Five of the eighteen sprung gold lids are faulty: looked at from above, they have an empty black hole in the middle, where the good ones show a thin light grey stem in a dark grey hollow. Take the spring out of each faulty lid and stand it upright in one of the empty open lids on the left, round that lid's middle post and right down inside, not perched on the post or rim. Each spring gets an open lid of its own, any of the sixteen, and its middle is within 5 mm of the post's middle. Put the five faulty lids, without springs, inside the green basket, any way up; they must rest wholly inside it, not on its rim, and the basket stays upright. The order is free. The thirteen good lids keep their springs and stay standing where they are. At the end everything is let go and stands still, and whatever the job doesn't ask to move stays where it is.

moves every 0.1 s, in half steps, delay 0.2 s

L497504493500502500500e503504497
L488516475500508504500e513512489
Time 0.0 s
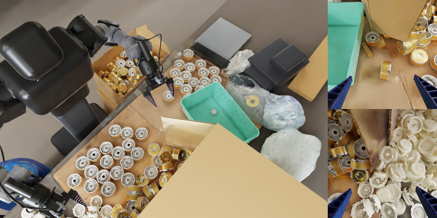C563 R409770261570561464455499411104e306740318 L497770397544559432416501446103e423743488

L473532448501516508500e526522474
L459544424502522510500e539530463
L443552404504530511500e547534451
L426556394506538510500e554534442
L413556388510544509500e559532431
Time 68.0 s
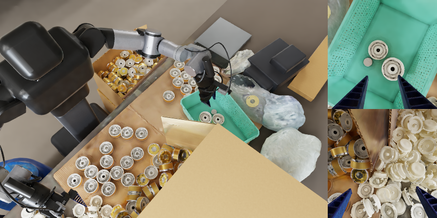C563 R409770261570561464455499411104e306740318 L557775397538589475444501417050e479722451

L420526454500538500500e479532523
L398530450500546500500e475536529
L381530455500550500500e469538531
L367526458498554501500e466538535
L359520464498554501500e463536536
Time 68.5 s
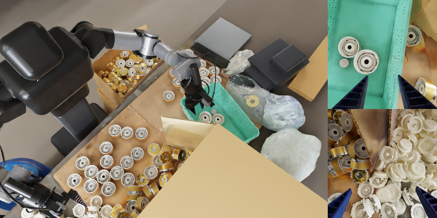C563 R409770261570561464455499411104e306740318 L535782385527589464418501443050e474729456

L355514471497552499500e463532536
L354506478496550500500e461530537
L364502487494546500500e460526535
L379496492493540498500e463520532
L398494497496532500500e469516525
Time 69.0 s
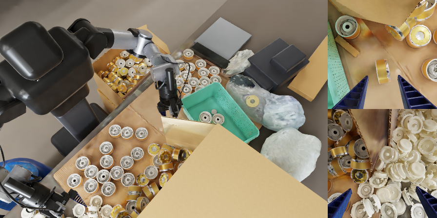C563 R409770261570561464455499411104e306740318 L498785378507588453401500486050e465737465

L423494500496524500500e477510518
L455496501496514500500e485506512
L483498500e493502505
hold
hold
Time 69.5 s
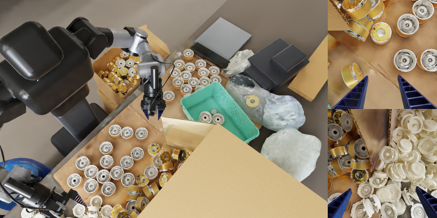C563 R409770261570561464455499411104e306740318 L481784378498586450400500504050e460740469

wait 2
L496504489e501504491
L482516460496500506500e502518471
L462530420492502512500e504532445
L438542387491506514500e504540417
L410546359493514516500e502542392
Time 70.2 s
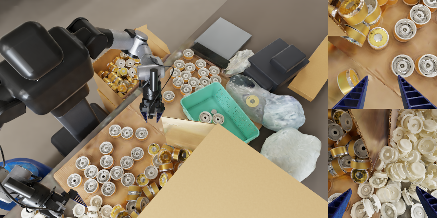C563 R409770261570561464455499411104e306740318 L478787370495585447400497504050e460743462

L382546343494520513500e499536371
L361540340494526507500e491526364
L342534352496532501500e484514362
L339528370500534494500e479500364
L349522396499532486500e476490378
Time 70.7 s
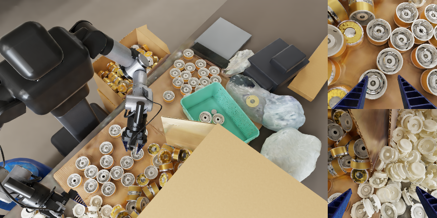C563 R409770261570561464455499411104e306740318 L446797331477580444403489523050e458750433

L371518424498530484500e474484401
L403514450499524486500e478484427
L448510471499514487500e485488456
L483506490500506494500e493496483
hold
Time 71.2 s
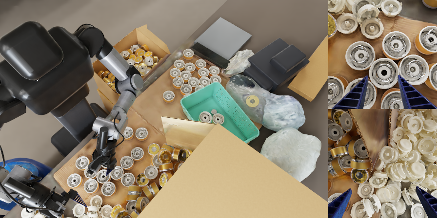C563 R409770261570561464455499411104e306740318 L416801312474582449411500545050e453749410

hold
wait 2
L504522499
L503542497
L501550502
L499546503e504498500
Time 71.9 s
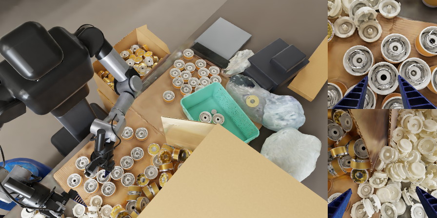C563 R409770261570561464455499411104e306740318 L417805311475582448411501545050e452749409

L499532503e512492497
L501520504
L500508500500500500460
L500504500500500500460
L498500501500500500463
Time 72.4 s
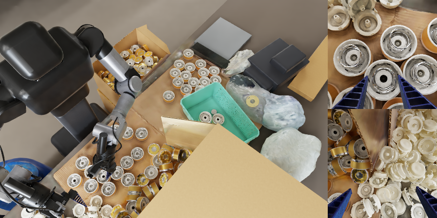C563 R409770261570561464455499411104e306740318 L417812311475582449411501545038e452749409

L499502503500500500463
L499502503500500500463
L499496503
L499490503
L500474500e518482491
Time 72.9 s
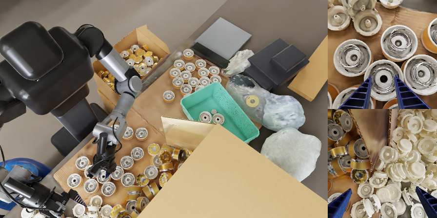C563 R409770261570561464455499411104e306740318 L417812312475582448411501545037e452748409

L501462497e525476488
L499448498
L496440501
L524434527500496500490
L551436557500492500490
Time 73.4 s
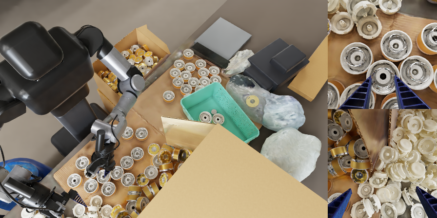C563 R409770261570561464455499411104e306740318 L417802312475582449411500545037e458745410

L563438572500490500490
L558436571498490501490
L558436570497488499490
L558438571500488500490
L558438571500490500490
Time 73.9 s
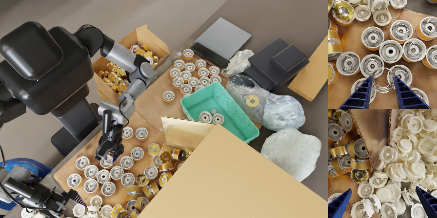C563 R409770261570561464455499411104e306740318 L432786329480582447407501536037e469739424

L563438572497488499490
L560438571498488501490
L561438573500488500490
L563438572499488498490
L561438573499488498490
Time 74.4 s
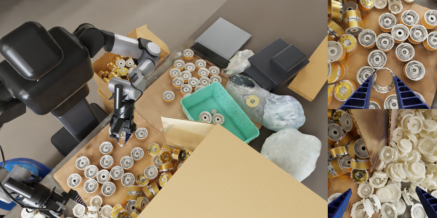C563 R409770261570561464455499411104e306740318 L448770348485582445403500526037e476729444

L562438570499488498490
L564438569499488498490
L565440571500488500490
L565440571500488500490
L567440572499486498490
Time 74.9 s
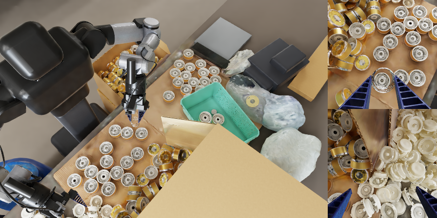C563 R409770261570561464455499411104e306740318 L464754367491582444401500516037e477714465

L567440572499486498490
L541466544500490500490
L515490511
hold
hold
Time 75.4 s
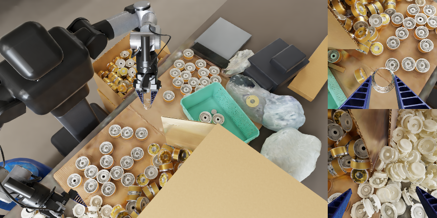C563 R409770261570561464455499411104e306740318 L476743380496582443400501508037e471707479

hold
L513500499498496501490e498506501
L556502495492480501490e491522506
L616510499484460502490e482542509
L664526523480442504490e470558516
L697552568483428505490e458568519
L709584626490418506490e446572521
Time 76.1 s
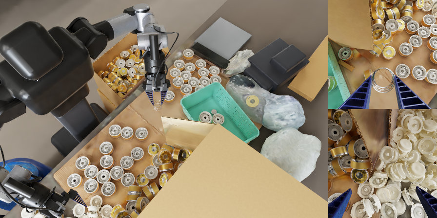C563 R409770261570561464455499411104e306740318 L498745380512576436402500482037e467714481

L693618684498412507490e436570523
L652644730506412509490e428564524
L596652752511420513490e427554522
L545642745516432513490e434540518
L510614700515450511490e447528512
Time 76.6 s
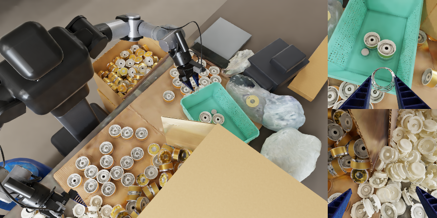C563 R409770261570561464455499411104e306740318 L542775429550577460441496419037e453729486

L493570623509470507490e467516509
L496526549503488503490e486506503
L499502509
hold
hold
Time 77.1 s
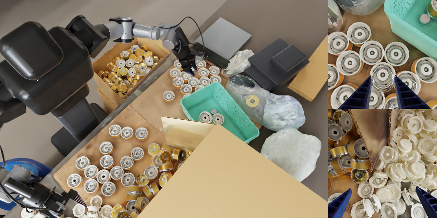C563 R409770261570561464455499411104e306740318 L542791457553582479463500407037e444735488

hold
L502528499
L502560499
L496550501
L498546501
L504558500
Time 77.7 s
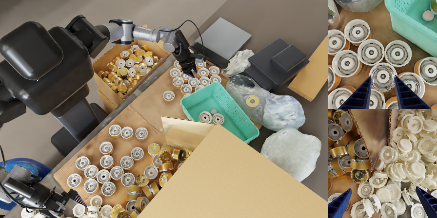C563 R409770261570561464455499411104e306740318 L542799457552582479463500407037e444737486

L496550501
L498530501
L502524499
L497528499
L498522501
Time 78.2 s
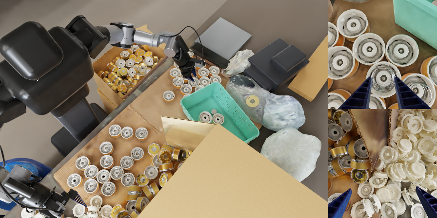C563 R409770261570561464455499411104e306740318 L543808457553582479462500407037e444740483

L500514500
L498510501
L500504500502500499514
L498504501502500499514
L499502498500500500511
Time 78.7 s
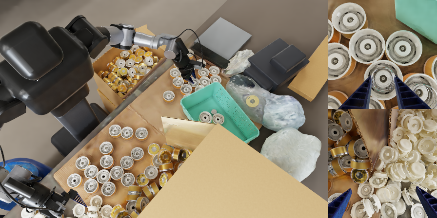C563 R409770261570561464455499411104e306740318 L543811457553582479463501407038e444742482

hold
hold
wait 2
L500480500
L500456500
L503444501
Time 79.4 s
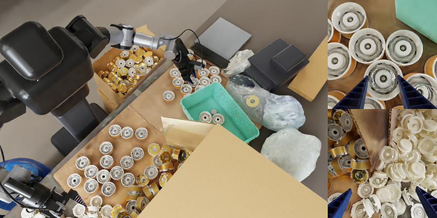C563 R409770261570561464455499411104e306740318 L543811457552583479463500407049e444741483

L501450502
L501424502
L501394502
L504378500
L503384501
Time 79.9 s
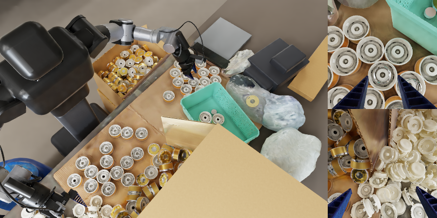C563 R409770261570561464455499411104e306740318 L543792457552583479463500407049e444736487

L503432501
L501478502
L496502501
hold
hold
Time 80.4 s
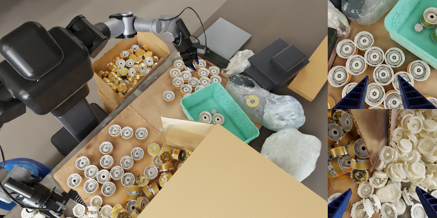C563 R409770261570561464455499411104e306740318 L543777457553582479463501407049e447730490

L492502475500508500500e501504497
L465510406500528504500e510512487
L426514325500554511500e523520471
L381510270502576510500e535524458
L338500254503590507500e540526450
L303492275507598506500e543524444
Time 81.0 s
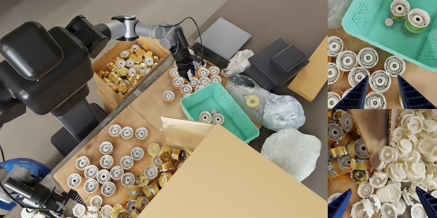C563 R409770261570561464455499411104e306740318 L529780426538585464434499425049e451732485

L293484320507596502500e544518442
L305482373507586497500e536512449
L342484423507568495500e529508458
L403488461503544497500e518504474
L462496485502518499500e506502489
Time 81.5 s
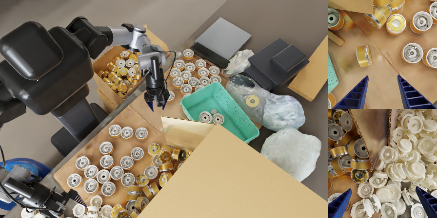C563 R409770261570561464455499411104e306740318 L480777385503589454400500493049e459736474

L494500496
L500500500
hold
hold
L497502493498502501500e499504496
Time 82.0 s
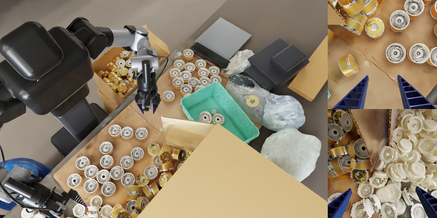C563 R409770261570561464455499411104e306740318 L476777383500589455400500501049e462738469

L489508472496506506500e502512482
L475516443494512511500e508520460
L458522416491518514500e512526439
L439528395490526517500e513530419
L420530379490534519500e514528400
L402530371491540516500e514520383
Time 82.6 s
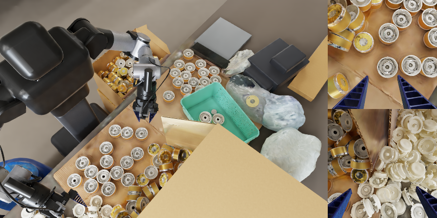C563 R409770261570561464455499411104e306740318 L467781367484585450402491515049e463741457

L384532370494546511500e511510371
L372534379498550505500e506498362
L367536393502552499500e498486359
L375540412503554490500e489474363
L389544432504552483500e481464372
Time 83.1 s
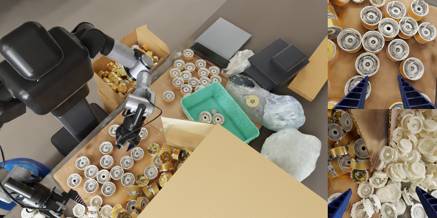C563 R409770261570561464455499411104e306740318 L436789335458581459418484555049e464743426

L409548450506548476500e475458383
L433548462504544473500e470456398
L458544471503538471500e469458416
L479536480502530473500e472462434
L492526486502522478500e477472453
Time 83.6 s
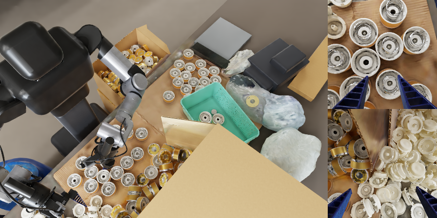C563 R409770261570561464455499411104e306740318 L414801322462590480446496584049e459735399

L501516491501512487500e485482474
L500506496500504494500e494492490
hold
hold
hold
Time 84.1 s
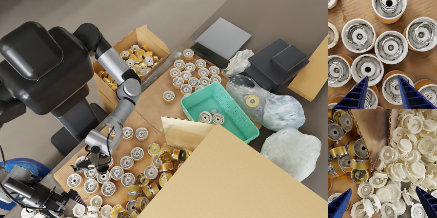C563 R409770261570561464455499411104e306740318 L413804320470594484454500589049e455730391

hold
L499510498500500500464
L498522501500500500464
L501532502500500500477
L501536502500500500494
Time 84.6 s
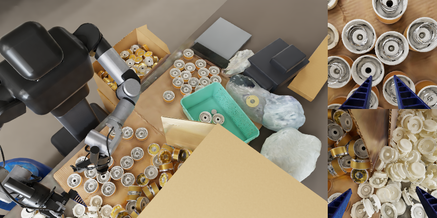C563 R409770261570561464455499411104e306740318 L413806320470594484455501589019e455731391

L501538502
L501542502e493502494
L501532502e497496493
L505520502
L500508500501500502486
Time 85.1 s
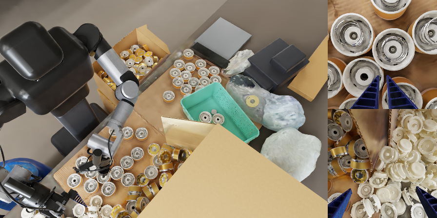C563 R409770261570561464455499411104e306740318 L413815320470594484455501589014e453733391

L498504501501500502486
hold
hold
hold
hold
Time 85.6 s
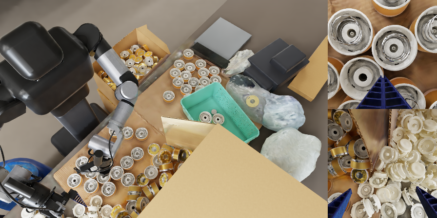C563 R409770261570561464455499411104e306740318 L413816320470594484455501589002e453732390

L500484500
L500468500
L501428497
L501396497
L522404528497496499498e561450523
L544426562499490498498e579462557
L555440584501488497498
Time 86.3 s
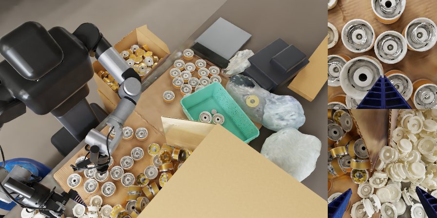C563 R409770261570561464455499411104e306740318 L414798322469594483452500588002e461726394

L545436581498488501498
L549438580498488501498
L549438580498486501498
L549438580500486500498
L550438581500488500498
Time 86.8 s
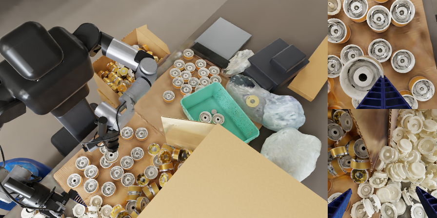C563 R409770261570561464455499411104e306740318 L429783343473594480441500581002e477717413

L552438578498486501498
L553438580499486498498
L551438579499486498498
L551438579499486498498
L552438578500486500498
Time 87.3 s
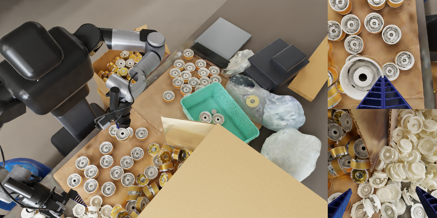C563 R409770261570561464455499411104e306740318 L442767365475594477431500572002e484705438

L554438577500486500498
L556440577499484498498
L554440577499484498498
L553440580499484498498
L555440579499484498498
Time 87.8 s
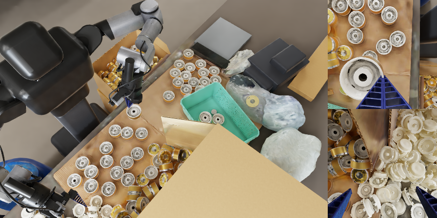C563 R409770261570561464455499411104e306740318 L455751385478594474422499563002e479686464

L536466546501490497498
L516492513501494497498
hold
hold
hold
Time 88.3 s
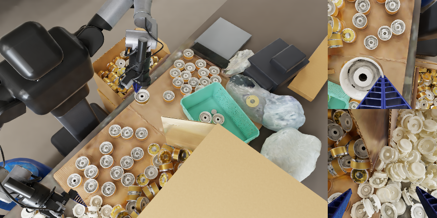C563 R409770261570561464455499411104e306740318 L463744395481594472418501557002e467670477

hold
L507498495e502502499
L531494481494496496498e509510496
L566488461487490490498e516520492
L598484448484482487498e526534485
L622478439481476486498e535550480
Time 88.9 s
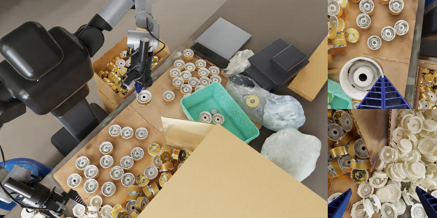C563 R409770261570561464455499411104e306740318 L469743391485593468416506554002e469673476

L645478438480470487498e537558474
L660480443478462489498e538566470
L673492459480454493498e534576467
L676508482481448497498e527582466
L673534507484442502498e521586466
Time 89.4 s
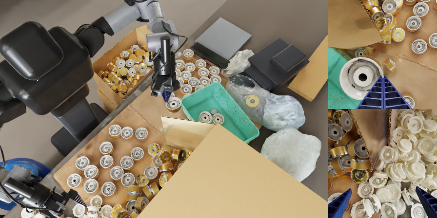C563 R409770261570561464455499411104e306740318 L507739377508587451406523525002e477688469

L658562534488438509498e514586464
L636592556496438517498e507586463
L606618572500440522498e502582461
L574634583503444525498e495578465
L541642587508448527498e490570470
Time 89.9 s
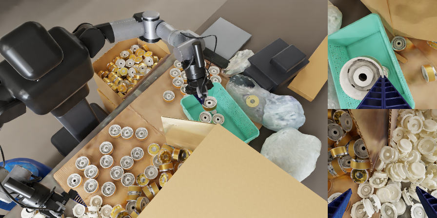C563 R409770261570561464455499411104e306740318 L546757387528585455405516471002e480709460

L515634580510456526498e489558472
L494616567510466524498e487548477
L486590551507474519498e490536485
L488552529504484511498e493520492
L496520512501494504498e497508497
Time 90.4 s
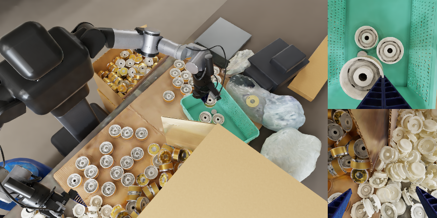C563 R409770261570561464455499411104e306740318 L550789405522594472420501441002e478723454

hold
hold
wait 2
L500530500
L500560500
L494554502
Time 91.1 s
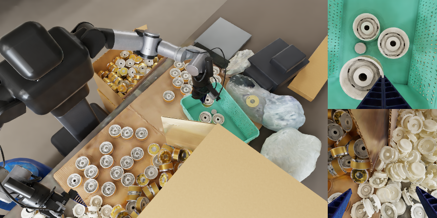C563 R409770261570561464455499411104e306740318 L550793406522594473421501439002e477726452

L497552503
L502562499
L496554500
L498524501
L502510499
